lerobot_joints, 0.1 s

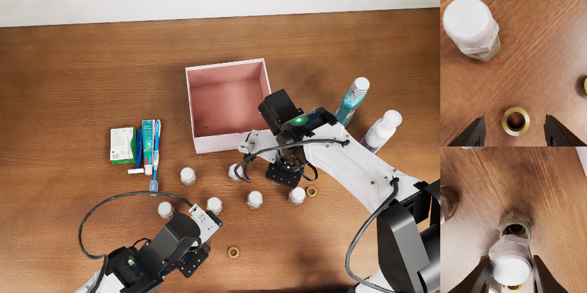R joints 25 99 66 -54 0 -39, 285 -113 69, 2 1 -100, 91 -42 2, 30. L joints -49 57 15 -14 -1 0, 155 74 35, 37 -40 -84, -74 -67 0, 43. Camera 18 17 894, 37 0 -93, -4 -100 -2
{"right_j1.pos": 25.0, "right_j2.pos": 99.4, "right_j3.pos": 66.1, "right_j4.pos": -53.9, "right_j5.pos": 0.3, "right_j6.pos": -39.3, "right_grip.pos": 32, "left_j1.pos": -48.6, "left_j2.pos": 57.3, "left_j3.pos": 15.0, "left_j4.pos": -14.4, "left_j5.pos": -0.8, "left_j6.pos": 0.0, "left_grip.pos": 45}

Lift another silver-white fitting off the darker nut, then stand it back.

{"right_j1.pos": 24.9, "right_j2.pos": 99.7, "right_j3.pos": 66.1, "right_j4.pos": -53.4, "right_j5.pos": 0.3, "right_j6.pos": -39.4, "right_grip.pos": 20, "left_j1.pos": -48.3, "left_j2.pos": 58.9, "left_j3.pos": 15.1, "left_j4.pos": -13.7, "left_j5.pos": -0.4, "left_j6.pos": 0.2, "left_grip.pos": 47}
